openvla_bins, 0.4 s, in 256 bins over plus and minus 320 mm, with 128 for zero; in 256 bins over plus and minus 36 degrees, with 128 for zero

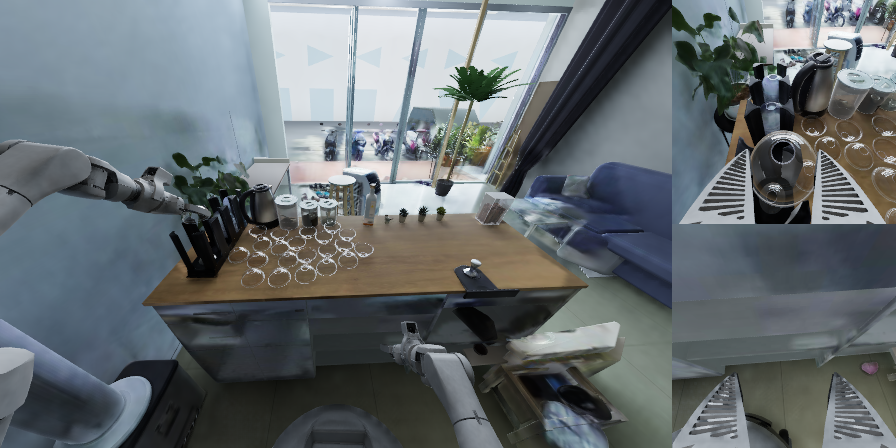R 251 503 788, 1 45 89, 100 3 -3, 119. L -542 -41 745, 0 19 98, 100 3 0, 86. Base. Camera 657, 1 -84 -55

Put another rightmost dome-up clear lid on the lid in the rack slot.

128 128 128 128 128 128 253 117 130 124 126 118 119 182 128 128 128
